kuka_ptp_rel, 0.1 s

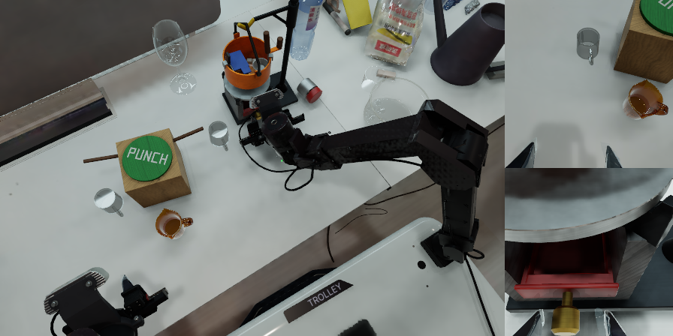R joints 32 119 64 23 33 17, 485 -105 39, 86 -7 -50, -8 -100 0, 33. L joints 4 37 47 -47 3 1, 236 320 208, 77 3 -64, 3 -100 0, 43. Camera 117 126 771, 32 -18 -93, -48 -87 1

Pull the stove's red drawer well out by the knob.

R: PTP_REL {A1 -0.04, A2 -0.06, A3 -0.17, A4 0.16, A5 -0.05, A6 -0.06}
R: GRIP(30.7)
L: GRIP(44.0)
